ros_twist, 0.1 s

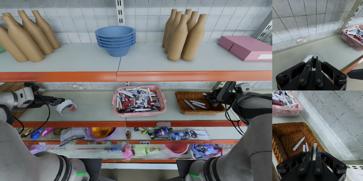R 430 -477 113, 73 29 -62, 65 -57 50, 13. L 377 496 120, 63 -32 -70, -42 -91 4, 14. Camera -28 0 622, 70 1 -71, 1 -100 -1

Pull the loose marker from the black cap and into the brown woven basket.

right_twist: {linear: {x: 0.003, y: -0.005, z: 0.003}, angular: {x: 0.00, y: 0.00, z: 0.00}}
right_gripper: {position: 0.000}
left_twist: {linear: {x: -0.003, y: -0.001, z: -0.004}, angular: {x: 0.00, y: 0.00, z: 0.00}}
left_gripper: {position: 0.000}
